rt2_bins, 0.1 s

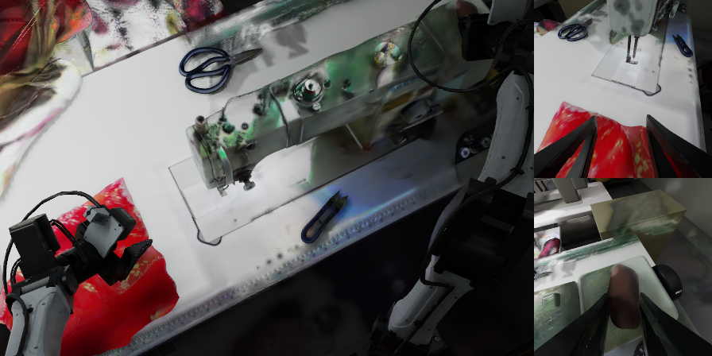R 409 -584 260, 77 -22 -59, -30 -95 -4, 37. L 373 86 91, 29 -76 -58, -93 -37 2, 60. Camera 35 -14 1053, 32 -15 -93, -43 -90 0

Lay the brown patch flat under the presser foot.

0 128 128 128 128 129 128 170 128 128 128 128 128 128 100
